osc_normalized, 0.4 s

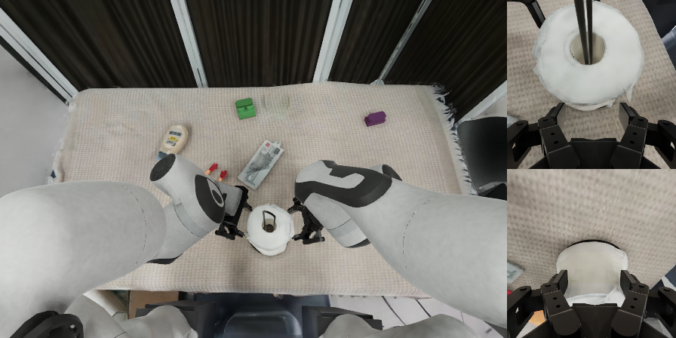R 298 -97 87, -10 50 -86, -98 -21 -1, 63. L 301 44 84, -12 -46 -88, -97 26 0, 63. Camera 118 -14 888, 40 4 -92, 4 -100 -3

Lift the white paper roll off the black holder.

[-0.018, 0.082, -0.011, 0.003, 0.007, -0.001, -0.47, -0.018, -0.078, -0.012, -0.003, 0.003, -0.001, -0.48]
